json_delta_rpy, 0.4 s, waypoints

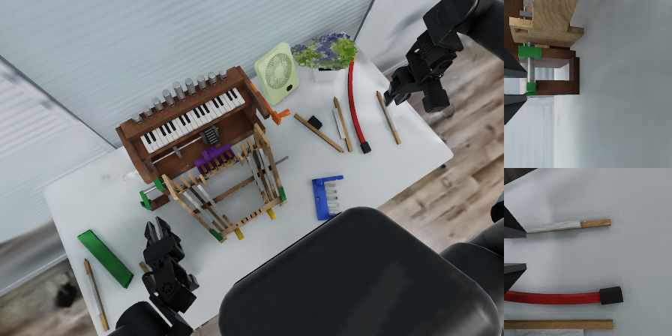R 326 -578 114, -2 3 -100, 41 91 2, 26. L 366 208 98, 88 -1 -47, 1 100 0, 17. Camera 163 28 848, 26 -16 -95, -52 -85 0

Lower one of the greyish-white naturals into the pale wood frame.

{"right": {"position": {"x": -1.7, "y": -30.6, "z": -27.4}, "rotation": {"roll": -1.3, "pitch": -0.9, "yaw": 3.7}, "grip": 0.26}, "left": {"position": {"x": 0.1, "y": -0.1, "z": 0.0}, "rotation": {"roll": 0.0, "pitch": -0.1, "yaw": 0.1}, "grip": 0.15}}
